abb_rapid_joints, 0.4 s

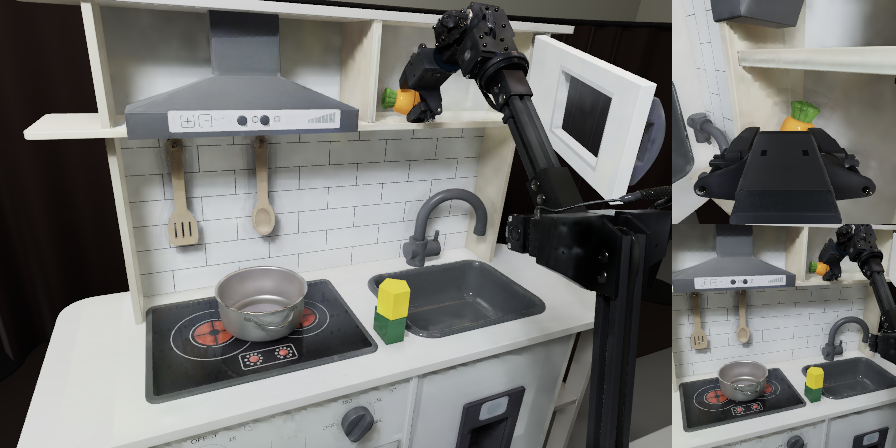R joints -12 15 -56 5 77 -96, 420 -76 293, 80 -8 -59, 59 -5 81, 42. Camera -102 288 355, 83 -40 -38, -42 -91 4
MoveAbsJ [-11.9,14.6,-55.5,5.3,77.1,-95.6], vmax, fine, tool0;
g_MoveTo 42.2;

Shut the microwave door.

MoveAbsJ [-15.8,-5.4,-33.1,10.5,69.2,-85.7], vmax, fine, tool0;
g_MoveTo 42.5;
